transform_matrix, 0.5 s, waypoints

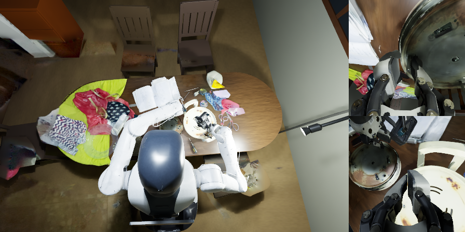R 410 -235 202, 61 68 -40, 69 -71 -15, 0. L 461 -28 124, 10 20 -97, -95 -28 -16, 16. Camera 66 -49 1324, 31 -2 -95, -2 -100 1
right matrix: 0.387 0.691 0.610 0.410 0.184 -0.706 0.684 -0.235 0.903 -0.153 -0.401 0.202; gripper: 0.000
left matrix: 0.307 -0.946 0.104 0.461 -0.937 -0.282 0.205 -0.028 -0.164 -0.160 -0.973 0.124; gripper: 0.016

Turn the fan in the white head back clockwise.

right matrix: 0.385 0.692 0.610 0.410 0.182 -0.705 0.685 -0.234 0.905 -0.153 -0.398 0.203
left matrix: 0.307 -0.946 0.105 0.461 -0.937 -0.281 0.207 -0.026 -0.166 -0.162 -0.973 0.116; gripper: 0.000
